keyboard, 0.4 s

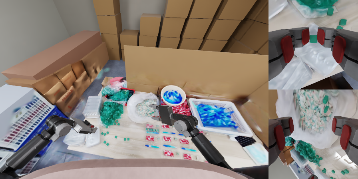R 180 810 464, -38 73 57, 21 66 -72, 104. L -368 873 319, 16 95 25, 82 1 -57, 22. Base. Camera 943, 0 73 68, 100 -1 0

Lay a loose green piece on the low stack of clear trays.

R> z2 L> d1 f11 s1 x1
